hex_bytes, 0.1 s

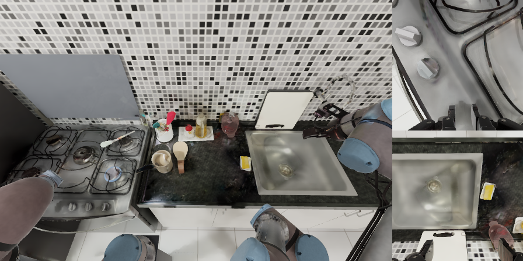R 472 555 418, 0 89 45, -100 -1 1, 87. L -754 914 271, 0 97 24, 52 -20 83, 25. Camera 1006, 0 78 63, 100 0 0

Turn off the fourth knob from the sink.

8008008008008008000088837BC80A7FB7FA6B1BAB
